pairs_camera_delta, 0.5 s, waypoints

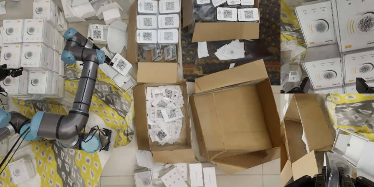R -192 -192 1278, 62 42 66, -63 -23 74, 25. L -704 -147 1109, 8 -39 92, -98 -19 0, 88. Camera 1529, 0 -10 -100

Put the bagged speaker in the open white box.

R: position x=-2 y=+68 z=+80 rotation rx=-3.7 ry=+7.6 rz=+13.9 grip=-25
